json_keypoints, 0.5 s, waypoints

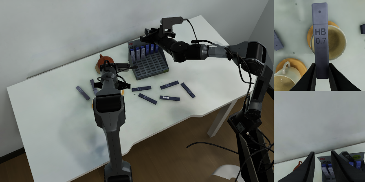R 471 -70 300, 94 5 -32, -4 -96 -26, 26. L 396 154 70, 15 -8 -99, -49 -87 0, 17. Camera -250 365 1123, 48 -25 -84, -46 -89 0
{"right": {"points": [358.0, -76.0, 339.1, 472.4, -48.4, 306.2, 470.4, -92.6, 294.1]}, "left": {"points": [378.1, 163.6, 188.1, 387.0, 137.7, 69.8, 405.2, 170.2, 69.9]}}

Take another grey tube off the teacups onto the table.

{"right": {"points": [358.1, -75.9, 339.1, 472.4, -48.8, 305.9, 470.5, -92.1, 294.2]}, "left": {"points": [308.1, 123.5, 200.0, 318.3, 102.7, 81.7, 332.3, 120.3, 81.9]}}
